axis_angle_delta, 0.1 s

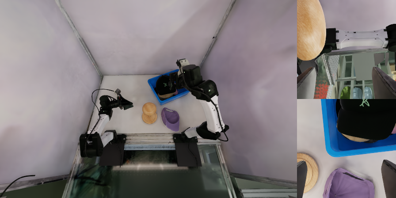R 270 -171 445, 81 27 -52, 31 -95 -1, 71. L 213 139 257, 29 -96 -2, -14 -6 99, 53. Camera -171 -6 976, 51 1 -86, -1 -100 -2

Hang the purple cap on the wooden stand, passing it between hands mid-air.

right gripper: 7.0
left position: -0.5 -1.6 0.3; rotation: 0.28 -0.96 0.00 16.1; gripper: 5.2
